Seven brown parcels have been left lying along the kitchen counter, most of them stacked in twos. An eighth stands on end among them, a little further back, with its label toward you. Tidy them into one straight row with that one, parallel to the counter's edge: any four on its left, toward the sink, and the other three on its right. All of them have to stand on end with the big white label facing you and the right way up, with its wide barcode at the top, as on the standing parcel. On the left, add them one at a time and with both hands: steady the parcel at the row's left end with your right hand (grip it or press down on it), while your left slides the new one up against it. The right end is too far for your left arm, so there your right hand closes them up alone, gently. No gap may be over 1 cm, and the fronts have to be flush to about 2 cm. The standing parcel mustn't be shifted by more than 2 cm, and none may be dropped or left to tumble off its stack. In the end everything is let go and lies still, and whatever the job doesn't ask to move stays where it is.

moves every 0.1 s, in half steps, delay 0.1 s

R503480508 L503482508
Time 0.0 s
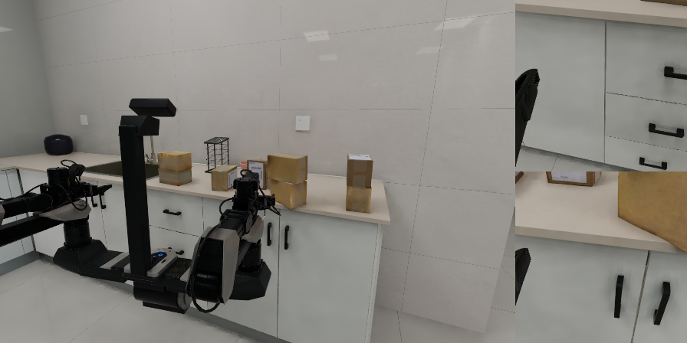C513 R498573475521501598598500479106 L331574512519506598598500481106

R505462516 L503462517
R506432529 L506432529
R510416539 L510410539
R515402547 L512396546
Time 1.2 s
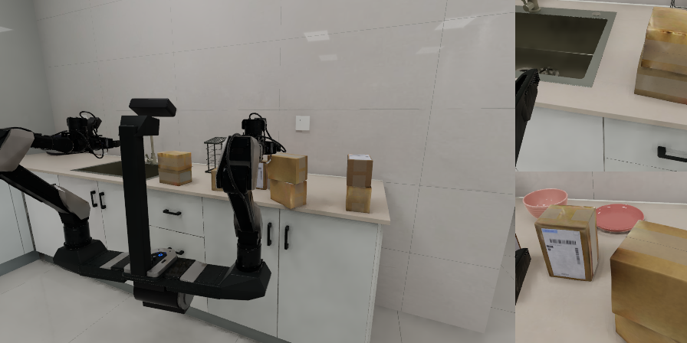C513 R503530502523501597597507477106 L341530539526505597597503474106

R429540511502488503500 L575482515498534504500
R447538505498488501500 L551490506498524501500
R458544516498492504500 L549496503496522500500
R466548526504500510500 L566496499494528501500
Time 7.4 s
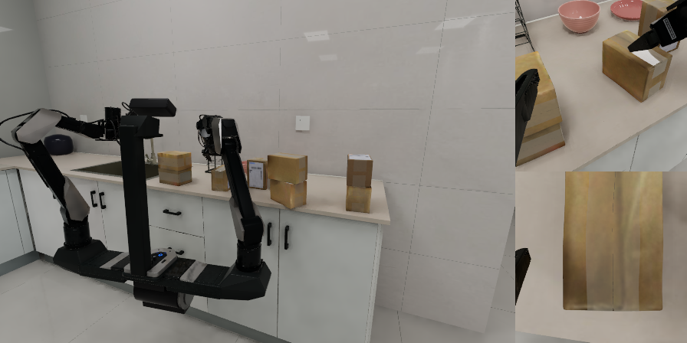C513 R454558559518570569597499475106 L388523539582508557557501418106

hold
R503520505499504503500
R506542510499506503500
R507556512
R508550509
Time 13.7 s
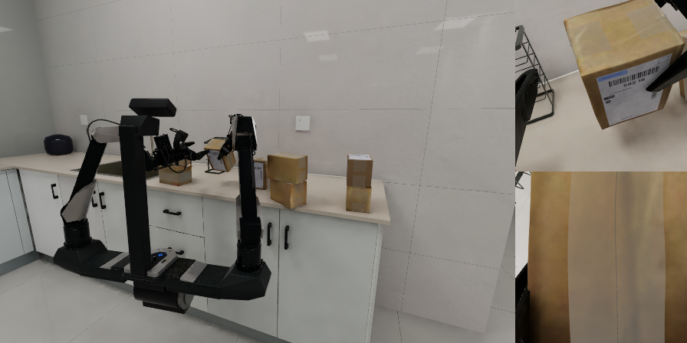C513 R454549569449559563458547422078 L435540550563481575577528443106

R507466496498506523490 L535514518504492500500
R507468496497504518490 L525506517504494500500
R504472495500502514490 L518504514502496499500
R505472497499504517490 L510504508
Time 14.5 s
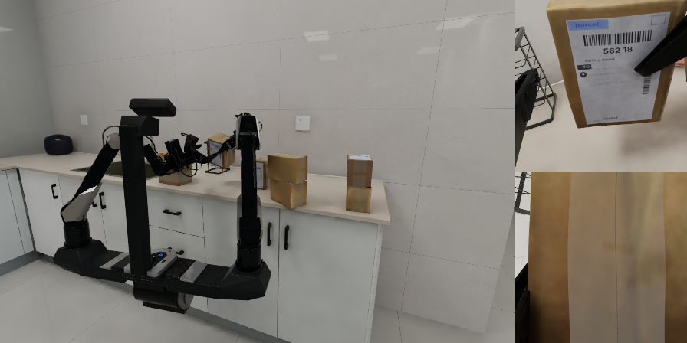C513 R457544569439550561443526422078 L441542554560479577580528447106

R505470497499500517490
R506474499501502513490
R504484500
R500486496
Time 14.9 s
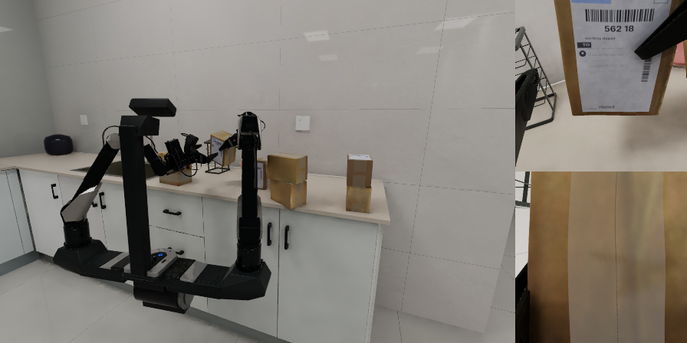C513 R458543570436547561440519422078 L441542554559479578580528447106

R497482495
R497482495
R497482495
R498486497
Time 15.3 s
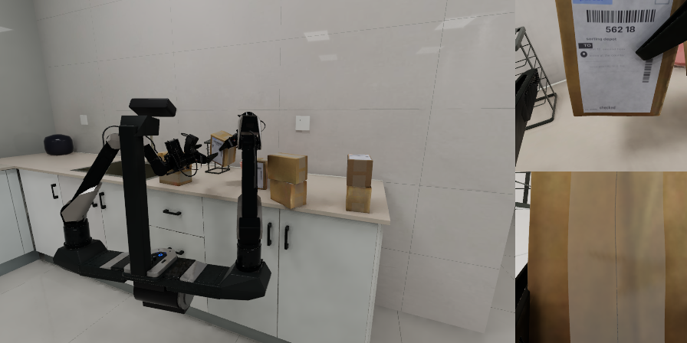C513 R458542569436546561440520422078 L441542554559479578580528447106

R498490497
R499496498
hold
hold
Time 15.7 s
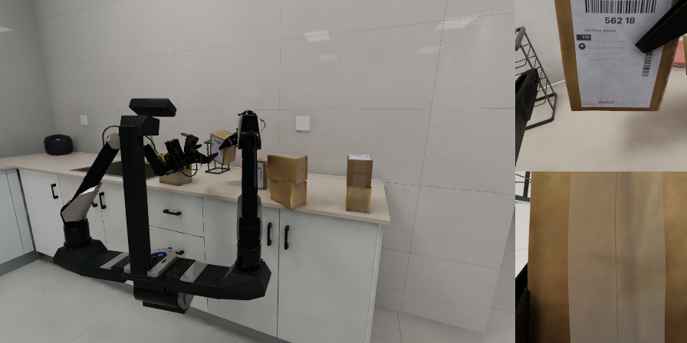C513 R458540569436546562440521422078 L441542554559479578580529447106

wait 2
L501508509499506503500
L502516518499514506500
L499522529498518508500
L496524531498518508500
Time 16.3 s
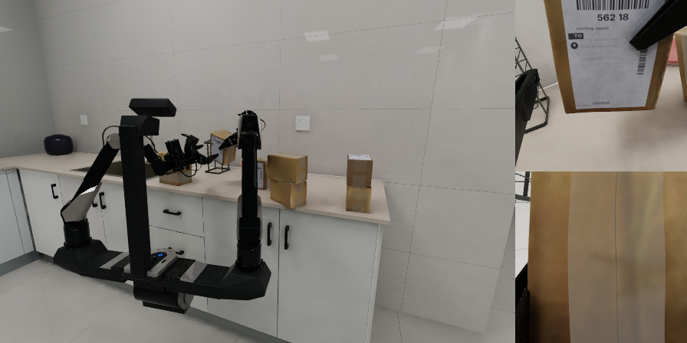C513 R458540569436546562440521422078 L442544556567481572573531440106

L495522529497518507500
L496522528495518508500
L500516526497512507500
L502506527499506503500
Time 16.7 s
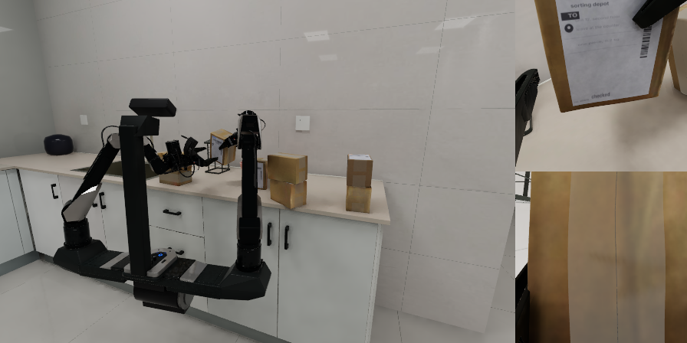C513 R458540569436546562440521422078 L442548560576486563564534431106

L514498527
L521498534
L525500522
L524502509
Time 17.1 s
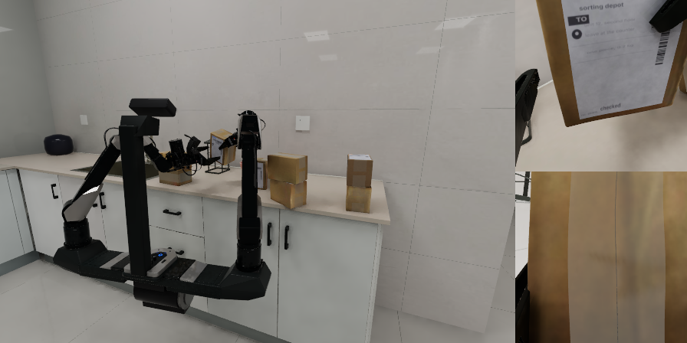C513 R458540569436546562440521422078 L446547565577486562563535430106

L520504497
L516504492
L515504491
L514506492
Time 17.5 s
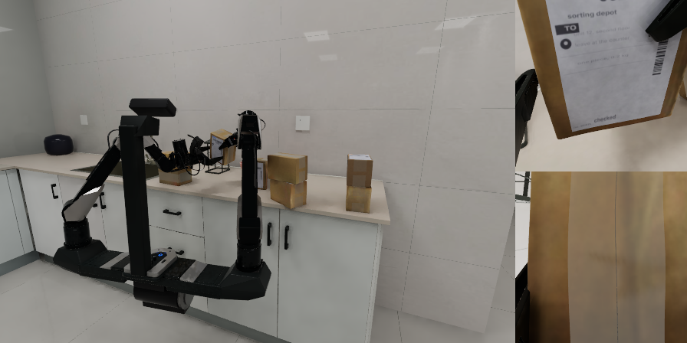C513 R458540569436546562440521422078 L448547565576486563564534431106

L512506493499496498500
L511506495498494497500
L513504494500492496500
L513504494502492496500
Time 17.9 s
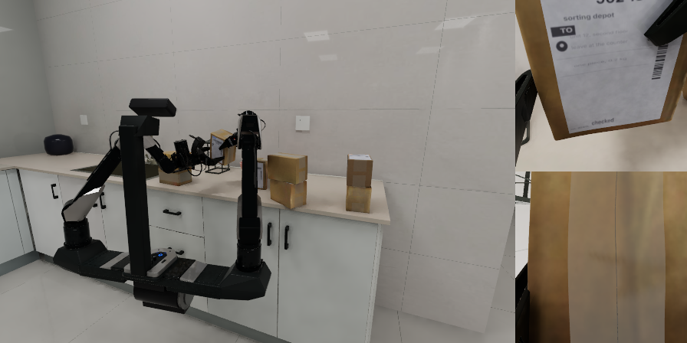C513 R458541569436546561440521422079 L449548566571484568569533435106

L514504496502492496500
L516504499500492496500
L517502501501490494500
L518500503501490494500
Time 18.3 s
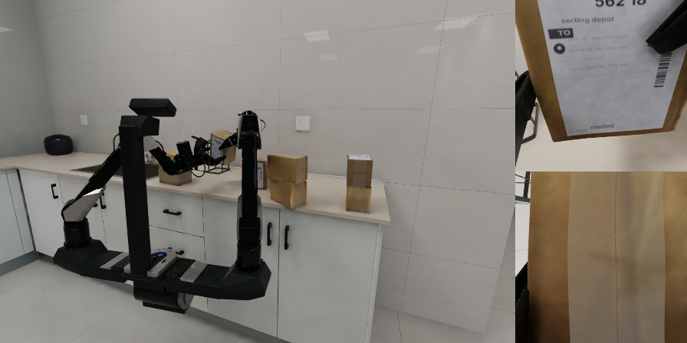C513 R458541569436546562440521422079 L450547567565481573575531441106

L516504499501494497500
L511504495
L507504493
L506504491
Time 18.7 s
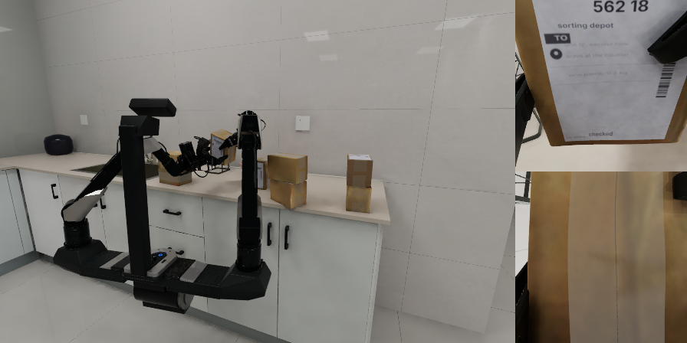C513 R458541569436546562440521423079 L451547568562480576578530445106

L508504490
L507504493
L507504493
L507504493
L507504493
L506504494
L506502494
L506502494
L504502495
L504502495
L504502495
L504500495
L504500495
L504500495
L504502495
L504502495
L502500496
L502500496
L502500496
L506498501500500500500
L509496506502498499500
L509498511502496499500
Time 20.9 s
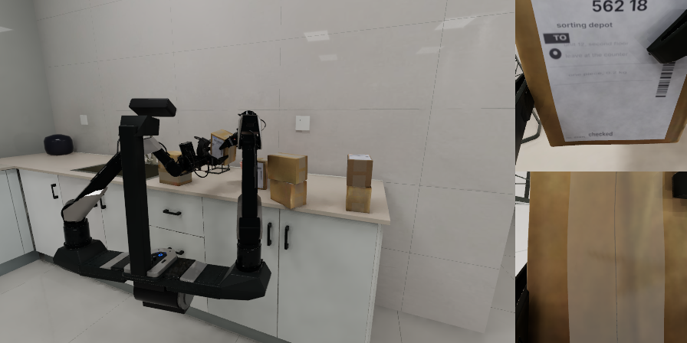C513 R459540569436546562440521423079 L452547569562479576578529445106

R494502499 L508498514502494499500
R491502496 L507498515499494498500
R488504496 L503500512
R486504492497494502490 L501500509500496500460
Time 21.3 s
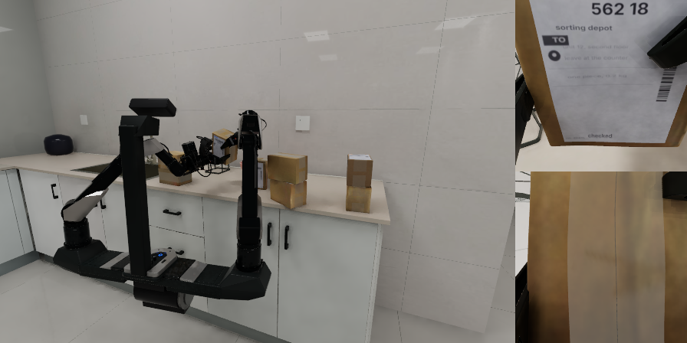C513 R460540570438545564439523424079 L453546570559478578580529447103

R483506492497494502490 L497502507500496500460
R481506493495494503490 L499504503500500500462
R481508493495494503490 L499506503499500503463
R481506493495494503490 L499504503498498501463
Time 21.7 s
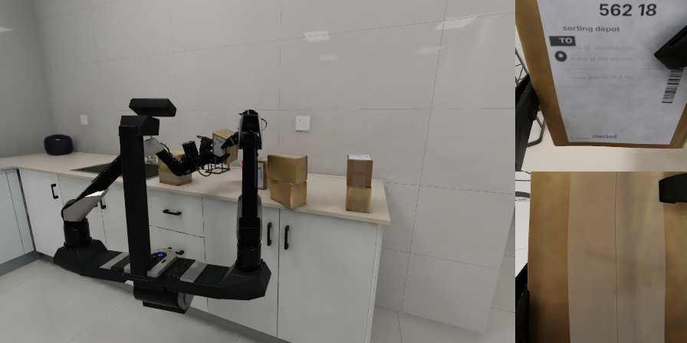C513 R461539570438545564439523424079 L453546571559478578580528448099

R481506493497494502490 L499504503
R481506493497494502490 L499504503
R481506493497494502490 L499506503
R481508493495494503490 L499506503
R480506491495494503490 L499506503
R480508491497494502490 L499506503
R480508491495494503490 L499506503
R481508493495494503490 L499506503
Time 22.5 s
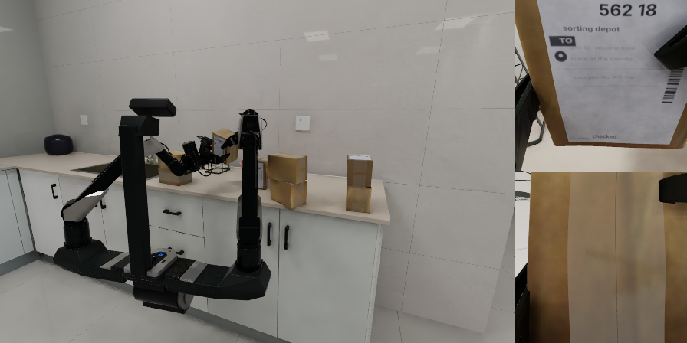C513 R461540570438545564439523424079 L453546571559478578580528448099

R481508493495494503490 L499504503
R480506491495494503490 L499506503
R480506491495494503490 L499506503
R480506491495494503490 L499506503
R480508491495494503490 L499506503
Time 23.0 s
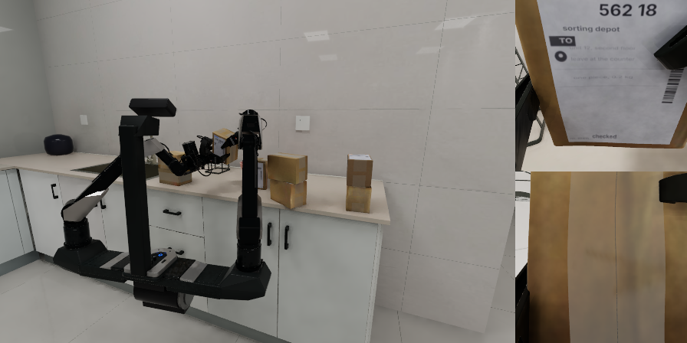C513 R461539570438545564439523424079 L453545571559478578580528448099

R480508491495494503528 L499506503
R480508491495494503528 L499506503
R484510493496496500520 L497506507
R506514499 L484490517503496498490
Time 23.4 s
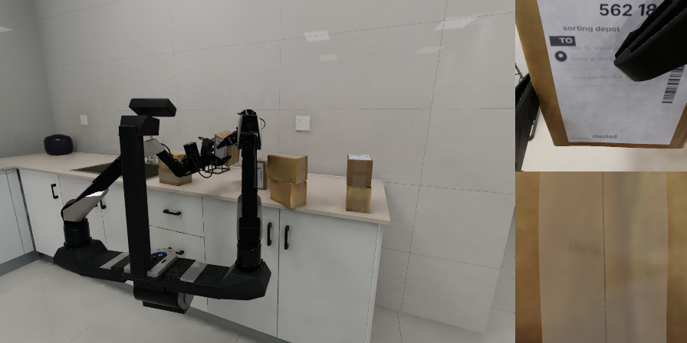C513 R457538569434544561441521422105 L456549569561481577578530445099

R508512502 L483484515502496496490
R508508502 L483486515502494496490
R508506502 L486484511502494496490
R526494484 L487486510
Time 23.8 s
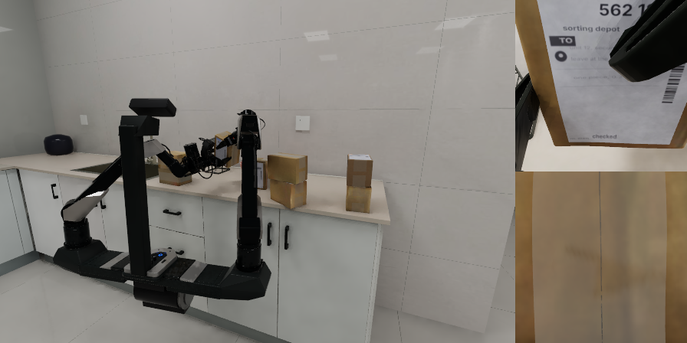C513 R457539569435544561441521422106 L456549569561481577578531446099

R541480468 L489488509
R553466453 L491492508
R555454452 L496500505
R547458459 L501506502
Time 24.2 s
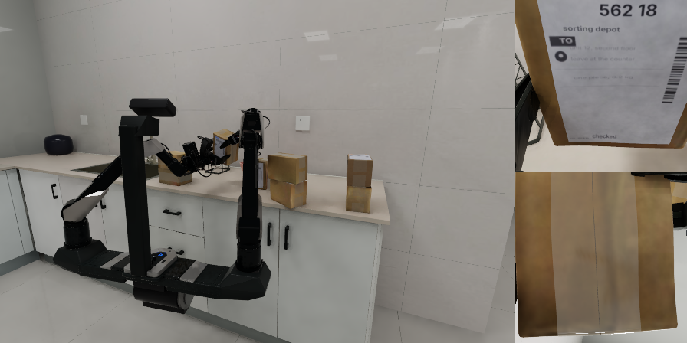C513 R465536562435546560441520421106 L454546570559479578580529447099

R543462464 L510522505492496498490
R543462464 L520540509485494495490
R536468475510500494460 L532560511480490494490
R528474488515500491460 L542572507477490493490
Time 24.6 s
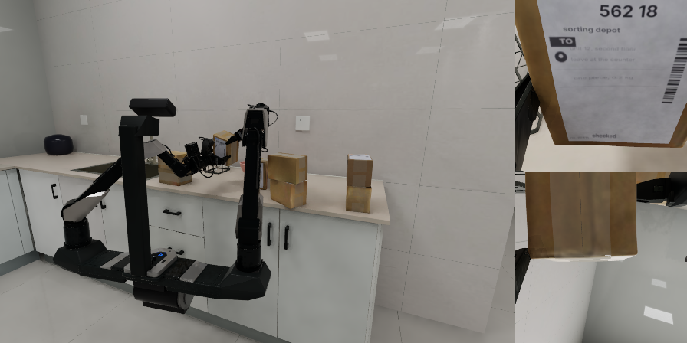C513 R472531555435546561442522422092 L455552574553483583584522451099

R514486496510500494460 L536552497485496495490
R515486502514500489460 L535550500485494495490
R519486507522500482460 L533552508479488489490
R518486506517502485460 L532544502484494493490
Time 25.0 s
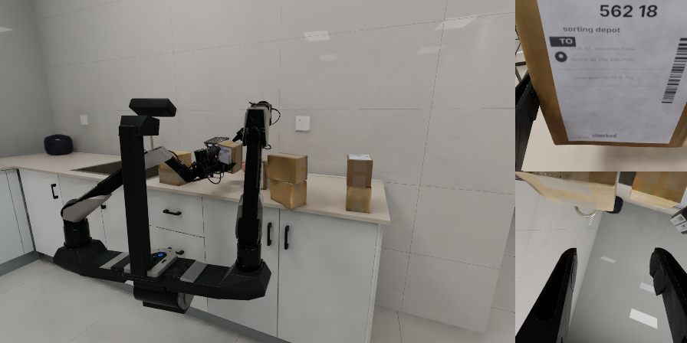C513 R474529556438545564446534423029 L460562577545491589589510456099

R517484513520500483471 L534550498486496497490
R521484527529498478488 L533550503483492492490
R522484543533500477500 L529550501487494494490
R518488552533502477500 L523550495491496496490
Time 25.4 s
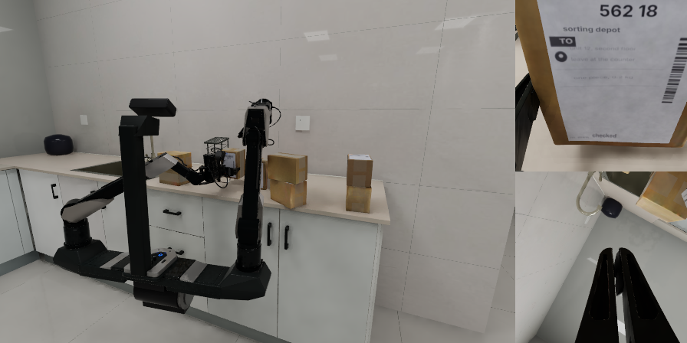C513 R476526560443542571454555430000 L465571579540498592592502460099

R514492557530500477500 L515550493
R509492560531498478500 L513550490
R504492563532498480500 L508534490
R502492560532498480500 L508518490
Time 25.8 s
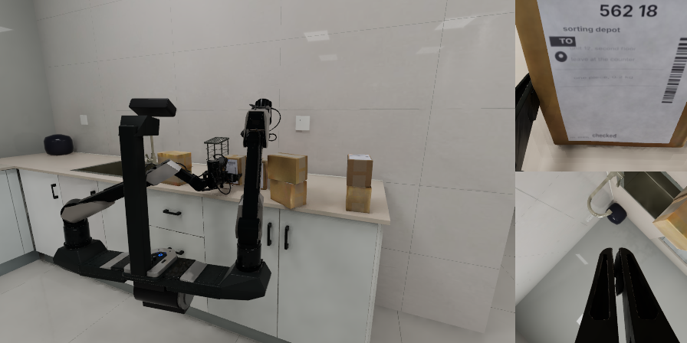C513 R478524571448534578465575444000 L466578579538499592592500462099

R497494556534498479500 L508510490
R495494553534498479500 L508512490
R492498547532496480500 L506510491
R492502547530496479500 L506510491
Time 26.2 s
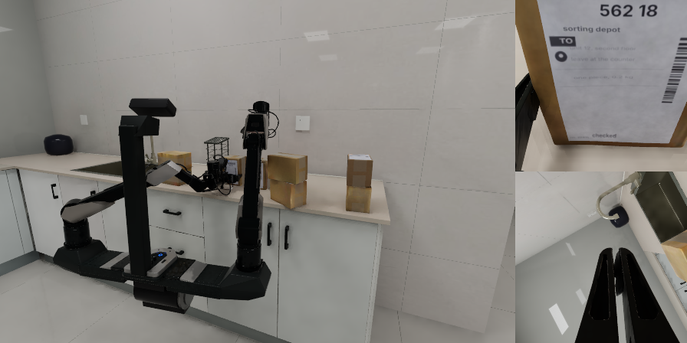C513 R477522580449521584479591464000 L466578579538499592592500462099

R493506549530498479500 L506510491
R491506550531496478500 L505506492
R490508553531496478500 L504506495
R490510553528498480500 L502506499
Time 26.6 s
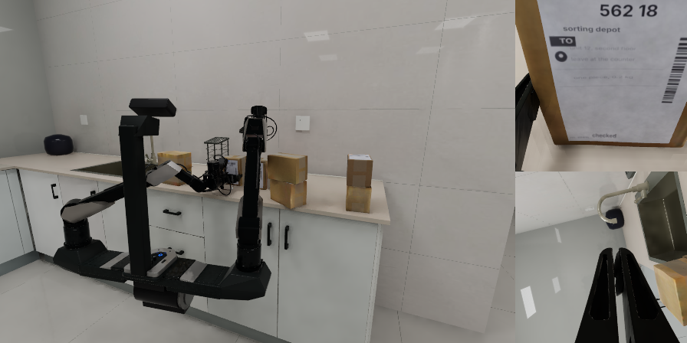C513 R475523590449511585495599484000 L466578578539499592592499461099

R495508538518500487500 L502506499
R497508530514500489500 L502506499
R499502529516502488500 L500506500
R499502529517502489500 L500504500
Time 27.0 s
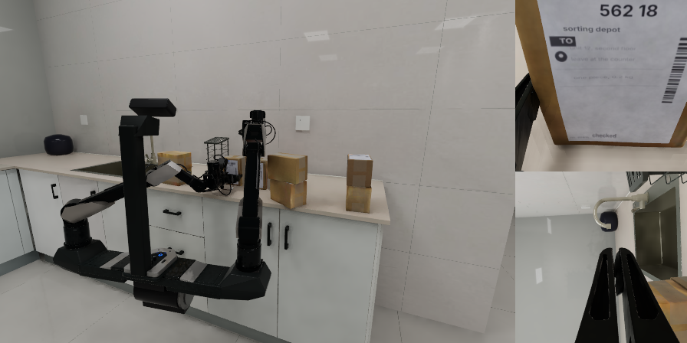C513 R473524596450506586505600496000 L466578578539499592592499461099

R497506525514500492500 L502504499
R500504519509500495500 L502504499
R501500513509502495500 L500504500
R501498513510502494500
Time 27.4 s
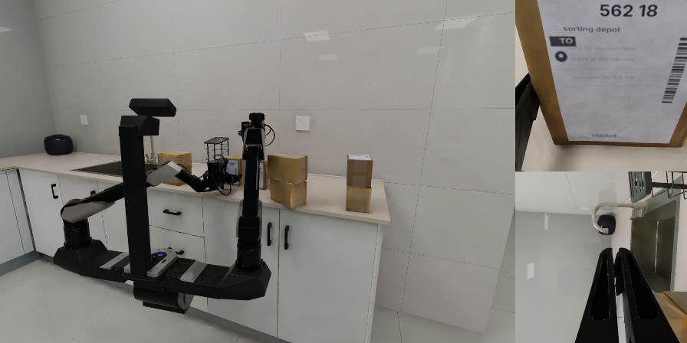C513 R473526600449503586510599503000 L466578578539499592592499461099

R500500514510502494500
R499504517510502494500
R500504514507500496500
R503500508
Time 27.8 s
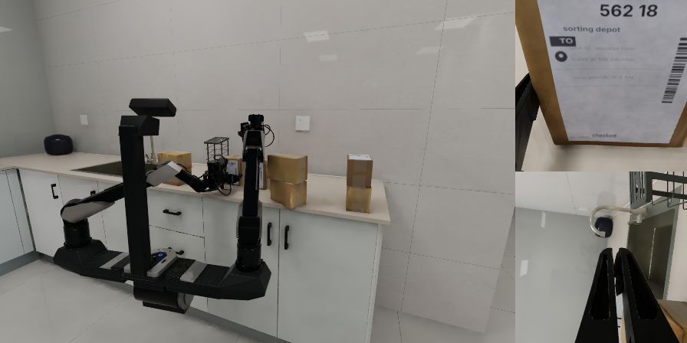C513 R472526602450500586514599508000 L466578578539499592592499461099

R504498502
R503496501
R504496500
R504494500
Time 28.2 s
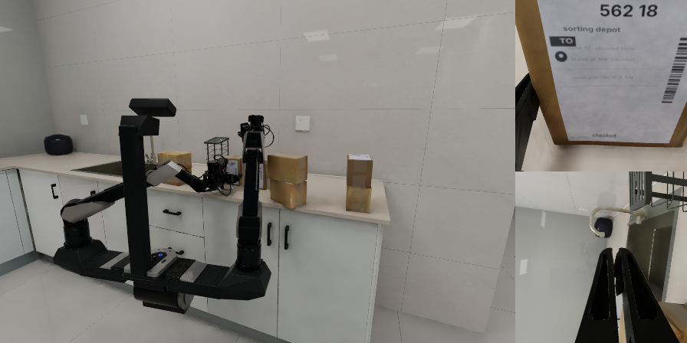C513 R472526603450500586514599508000 L466578578539499592592499461099

R503496501
hold
hold
hold
hold
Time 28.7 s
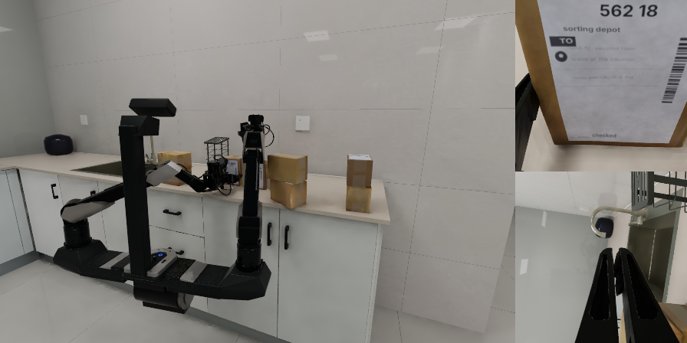C513 R472526602450499586514599509000 L466578578539499592592499461099

L500502500499500503514
L500502500499500503507
L500502500500500500506
L497484502
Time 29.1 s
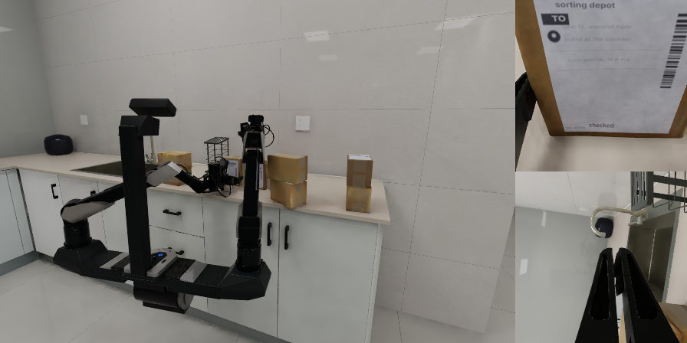C513 R472526603450499586514599509000 L467583578539502592592502461105

L497474502503500493500
L497476502
R504502491501502490500 L491474485
R507504481500504481500 L483474466
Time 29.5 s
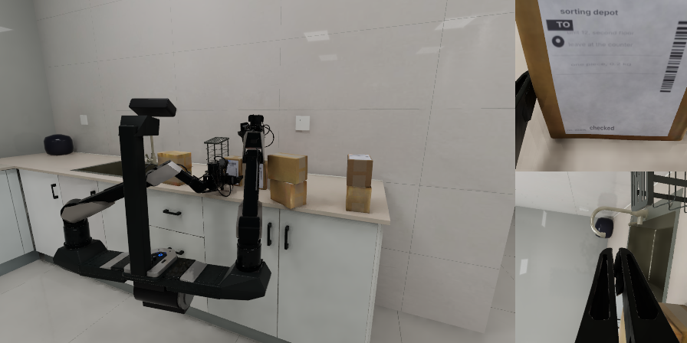C513 R472527602450500586517598510000 L466579577539500592592500461105

R513502468499504472500 L479466447
R518496456501504467500 L479460440
R526498451500506465500 L476468446501504502500
R528502450500504465500 L474476457501506502500
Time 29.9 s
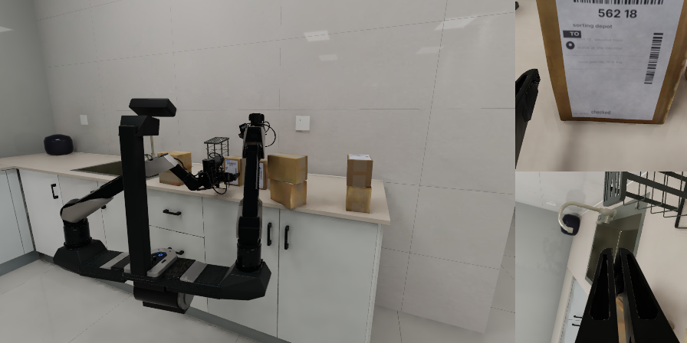C513 R475529596453512588540591509000 L462573567540500592592499460105

R532506449498504466500 L456488464501514502460
R535510450497504464500 L440496464502524503460
R535510450496504463500 L427504477500526507460
R537508449497504464500 L419510494498524508460
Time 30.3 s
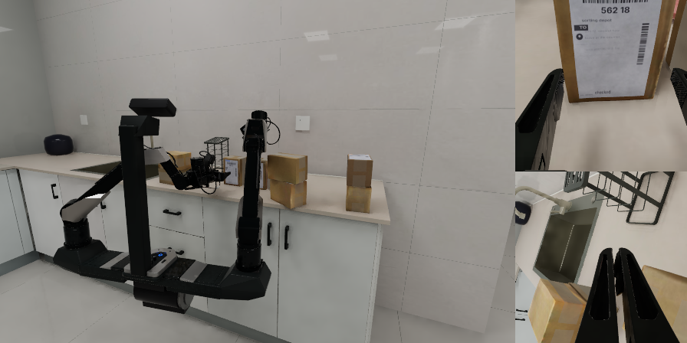C513 R481533587460525588563577507000 L453572559554500584584501446060

R539510452498504466500 L422518522494520509460
R541514456497506464500 L431526540490516511460
R524508471498504478500 L454518536493506507472
R520506476498502482500 L469518545491502508489
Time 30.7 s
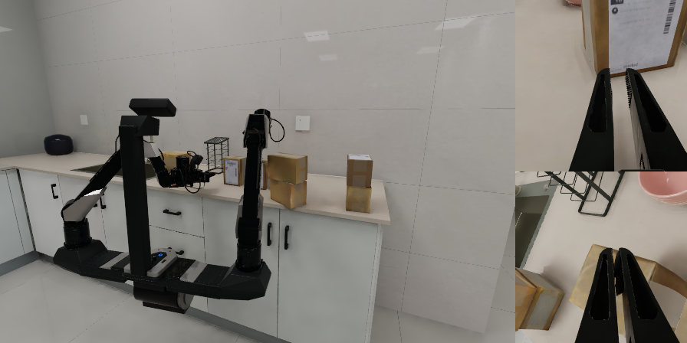C513 R487536580468535588579561504000 L441575564563506577577503436000

R526512474499502475500 L480522555485508509500
R527510476498504478500 L475518562486504508500
R526510477500504477500 L492506566490504506500
R527516479499502472500 L515508566488510507500
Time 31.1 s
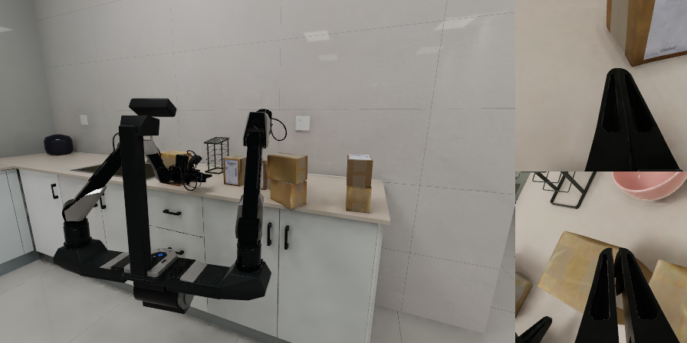C513 R492539577476540588589546504000 L440579573568518571572502431000

R522514482498502478500 L515506559491506505500
R519514486499500479500 L523506556493508507500
R518518484500498474500 L543504554494516509500
R518520484498500478500 L541500555495516508500
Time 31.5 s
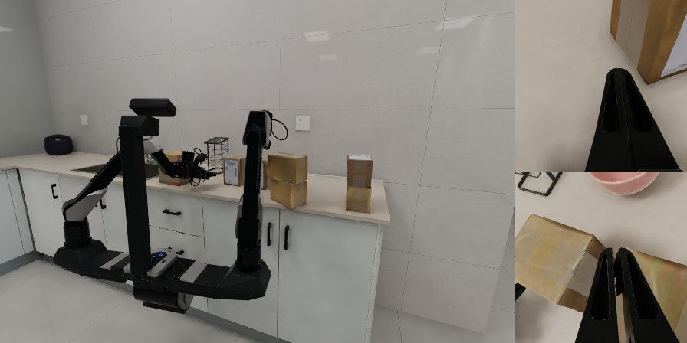C513 R496543574482544588596529504000 L446581583573527563565500424000

R516524483498496473500 L535500549496514505500
R517528482499494468500 L535500542496516505500
R514530482497494472500 L521498527498510501500
R512526481497494476500 L503498517
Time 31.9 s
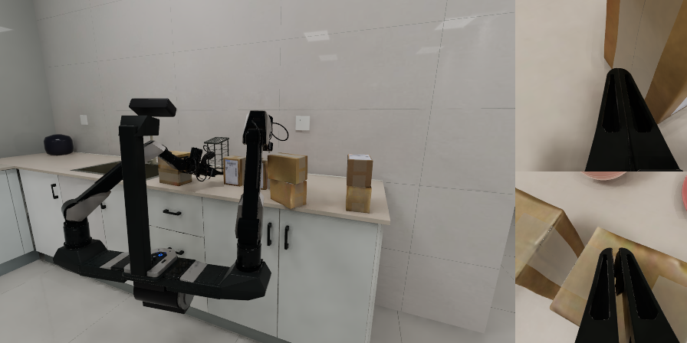C513 R499550571488550586599507509000 L453581590578530554557500418000

R509522488499496484500 L496500505
R505524490501500490500 L498500504
R503526493 L498500504
R501524494 L498500504
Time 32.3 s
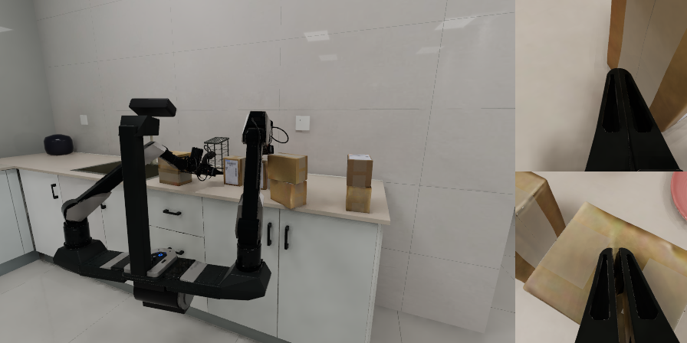C513 R500554570491550586599501510000 L453580590578530555557500418000

R500520496
R500512496
R500514496
R500518496
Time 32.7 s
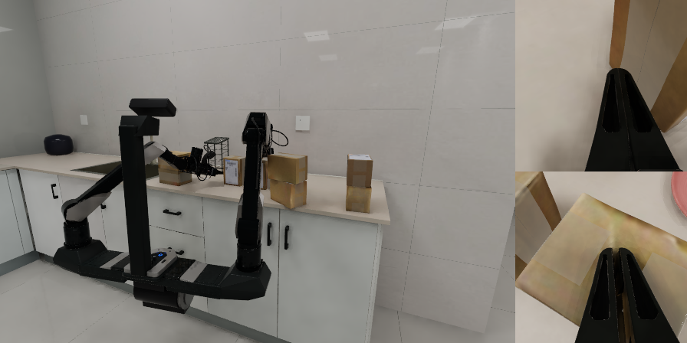C513 R500556570491548587599500510000 L453580591578530555557500418000

R500522496
R500526496
R499530494494500501500
R499530494491500501500
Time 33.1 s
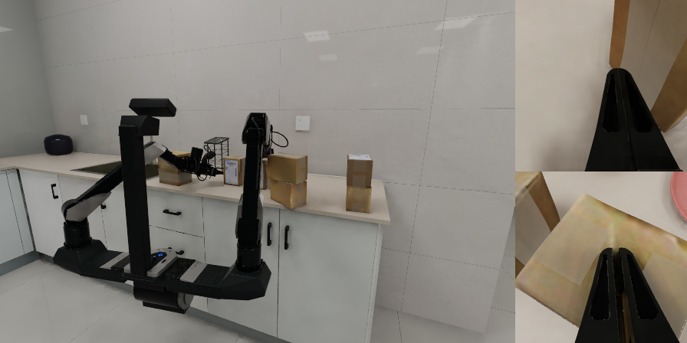C513 R500556570491546588599500510000 L453580591578530555557500418000

R500528493491500501500
R500528493491500501500
R499528494491500501500
R500528493491500501500
R499528494491500501500
R499528494491500501500
R499526494491500501500
R499526494491500501500
R499526494491500501500
R499524494491500501500
R499524494491500501500
R499526494491500501500
R500526496491500501500
R500524496491500501500
R500524496491500501500
R500526496491500501500
R500524496492500503500 L514500508
R500524496492500503500 L529500517
R500524496493500500500 L538500505
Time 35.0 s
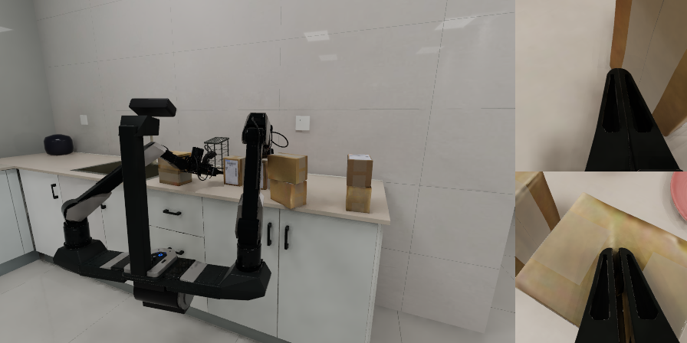C513 R500556570491546588599499510000 L455581593578531555558500418000

R501524494493500500500 L541500486
R500524496492500503500 L541498472
R500524496492500503500 L537496472
R500524496491500501500 L530498477
